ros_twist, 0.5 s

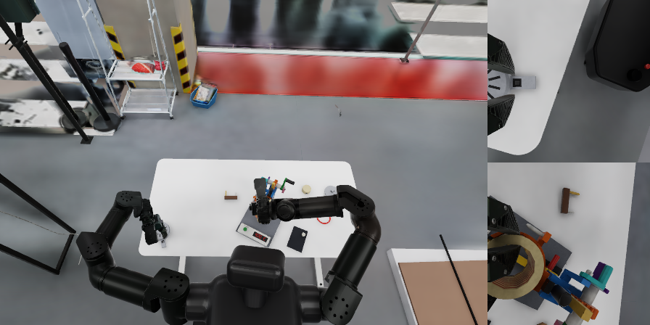R 451 -35 213, 49 5 -87, 12 -99 0, 13. L 331 437 67, -16 -6 -99, -35 94 0, 28. Camera -109 45 1399, 56 -1 -83, 2 -100 2

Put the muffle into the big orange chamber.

right_twist: {linear: {x: 0.004, y: 0.004, z: 0.004}, angular: {x: 0.00, y: 0.00, z: 0.00}}
right_gripper: {position: 0.000}
left_twist: {linear: {x: 0.000, y: 0.000, z: 0.000}, angular: {x: 0.00, y: 0.00, z: 0.00}}
left_gripper: {position: 0.029}
